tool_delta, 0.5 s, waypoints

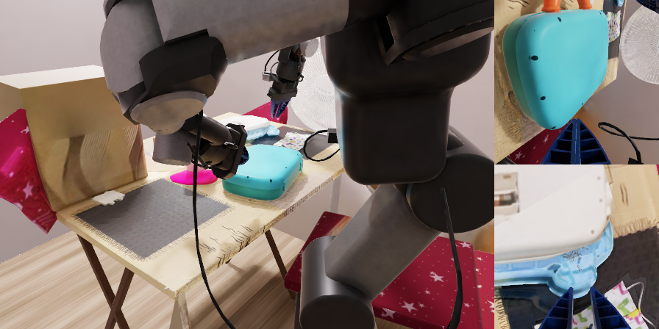R 109 377 1325, -22 94 26, 78 1 63, 17. L -2 334 809, 43 51 75, 25 -86 44, 0. Camera 459, 0 40 92, 100 0 0

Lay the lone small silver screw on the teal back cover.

R499506534503500487499 L500500500500500500500
